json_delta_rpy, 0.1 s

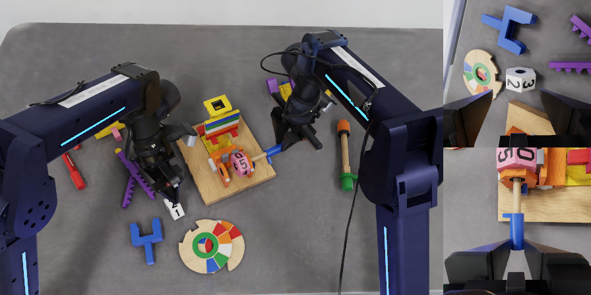R 392 -149 66, -23 18 -96, 89 43 -13, 18. L 275 94 71, -40 -22 -89, 74 49 -46, 61. Camera 8 -2 700, 51 -2 -86, 0 -100 2

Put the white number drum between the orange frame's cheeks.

{"right": {"grip": 0.00}, "left": {"position": {"x": 1.3, "y": 1.4, "z": -2.6}, "rotation": {"roll": -0.4, "pitch": 0.1, "yaw": 0.0}, "grip": 0.71}}
